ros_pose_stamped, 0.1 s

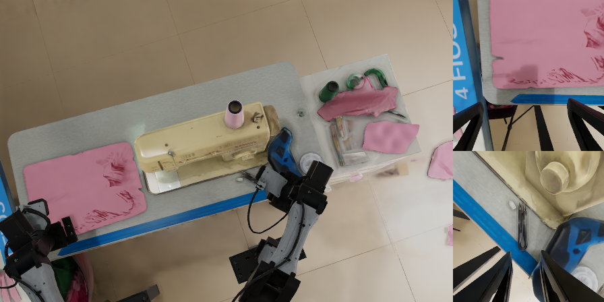R 183 -311 84, 43 27 -86, 65 -75 9, 36. L 276 286 144, 30 0 -96, -4 -100 -2, 98. Camera 95 -140 1487, 16 -6 -99, -36 -93 0
right_pose: {position: {x: 0.1835, y: -0.3111, z: 0.0844}, orientation: {x: -0.899, y: -0.349, z: -0.260, w: 0.051}}
right_gripper: {position: 0.0356}
left_pose: {position: {x: 0.2756, y: 0.2857, z: 0.1436}, orientation: {x: -0.989, y: 0.021, z: -0.150, w: 0.005}}
left_gripper: {position: 0.0982}

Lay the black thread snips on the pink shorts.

right_pose: {position: {x: 0.1835, y: -0.3038, z: 0.0840}, orientation: {x: -0.899, y: -0.336, z: -0.271, w: 0.077}}
right_gripper: {position: 0.0348}
left_pose: {position: {x: 0.2694, y: 0.3024, z: 0.1809}, orientation: {x: -0.984, y: 0.045, z: -0.171, w: -0.008}}
